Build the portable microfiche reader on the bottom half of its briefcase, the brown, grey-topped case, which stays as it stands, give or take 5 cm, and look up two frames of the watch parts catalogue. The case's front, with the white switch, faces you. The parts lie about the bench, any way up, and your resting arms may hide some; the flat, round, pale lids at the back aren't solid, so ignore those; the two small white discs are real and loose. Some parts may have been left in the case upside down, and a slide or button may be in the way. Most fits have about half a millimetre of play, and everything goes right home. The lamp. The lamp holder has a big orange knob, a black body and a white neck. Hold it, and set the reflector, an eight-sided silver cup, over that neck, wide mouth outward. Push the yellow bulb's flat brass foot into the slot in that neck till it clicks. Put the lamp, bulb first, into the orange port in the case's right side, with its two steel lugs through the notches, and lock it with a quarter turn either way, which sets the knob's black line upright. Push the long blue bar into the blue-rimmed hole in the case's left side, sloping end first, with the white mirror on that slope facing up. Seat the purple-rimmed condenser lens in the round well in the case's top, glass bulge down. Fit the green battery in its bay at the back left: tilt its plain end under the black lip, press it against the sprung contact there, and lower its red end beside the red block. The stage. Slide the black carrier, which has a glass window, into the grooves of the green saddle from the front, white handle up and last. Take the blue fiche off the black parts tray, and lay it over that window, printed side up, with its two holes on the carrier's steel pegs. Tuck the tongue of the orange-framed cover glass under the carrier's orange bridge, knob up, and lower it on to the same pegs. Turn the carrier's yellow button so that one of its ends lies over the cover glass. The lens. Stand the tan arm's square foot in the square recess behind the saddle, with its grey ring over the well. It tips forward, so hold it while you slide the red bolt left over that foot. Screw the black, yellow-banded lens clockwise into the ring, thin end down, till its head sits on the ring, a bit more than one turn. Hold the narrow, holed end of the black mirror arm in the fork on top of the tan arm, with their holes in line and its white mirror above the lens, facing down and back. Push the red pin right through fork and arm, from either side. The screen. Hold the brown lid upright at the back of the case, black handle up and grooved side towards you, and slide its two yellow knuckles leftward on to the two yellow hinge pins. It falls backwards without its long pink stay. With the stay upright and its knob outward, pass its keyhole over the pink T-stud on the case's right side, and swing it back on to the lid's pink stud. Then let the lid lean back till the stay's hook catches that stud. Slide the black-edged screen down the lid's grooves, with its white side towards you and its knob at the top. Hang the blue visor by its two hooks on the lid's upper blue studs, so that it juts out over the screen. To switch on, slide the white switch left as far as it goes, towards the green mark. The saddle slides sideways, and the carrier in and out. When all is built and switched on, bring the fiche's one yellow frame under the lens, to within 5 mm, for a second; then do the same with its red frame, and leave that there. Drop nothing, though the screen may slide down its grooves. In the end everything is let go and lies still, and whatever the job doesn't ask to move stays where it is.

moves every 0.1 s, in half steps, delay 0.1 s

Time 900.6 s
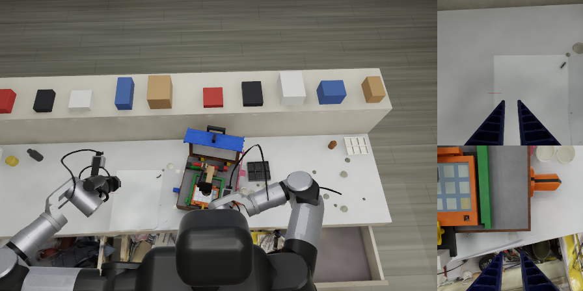C566 R511814312505596527598500482022e568730314 L398791346499586551600500502018e372706256

R500522500
R502524498
R500518500
R500514502498500500500
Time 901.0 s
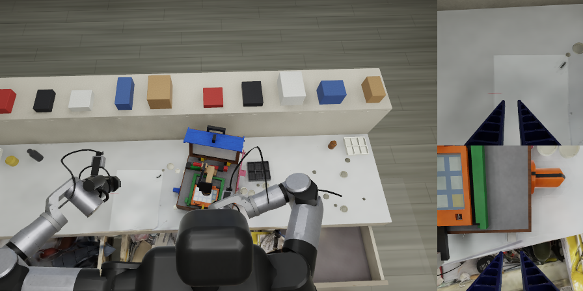C566 R511818312505596527598500482022e568732313 L398791346499586551600500502018e372706256

R500514500
R502514500
R500514500
R500512502
